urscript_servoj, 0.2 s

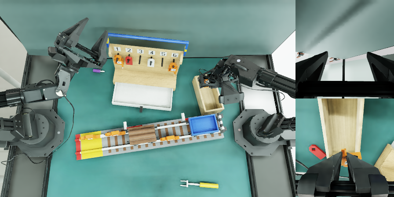R joints -39 -14 36 0 65 -140, 170 -262 140, 0 0 -100, -16 99 0, 5. L joints 17 -29 40 -49 -51 -68, 214 164 469, 76 -52 39, 1 62 79, 66. Camera -198 26 1035, 33 -2 -94, -1 -100 1
servoj([-0.6781, -0.2455, 0.6248, -0.0046, 1.1333, -2.4360]) # right
rq_move(235) # right
servoj([0.3002, -0.5011, 0.6945, -0.8480, -0.8983, -1.1824]) # left
rq_move(13) # left

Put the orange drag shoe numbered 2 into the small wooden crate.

servoj([-0.6983, -0.2521, 0.6450, -0.0054, 1.1265, -2.4779]) # right
rq_move(255) # right
rq_move(8) # left
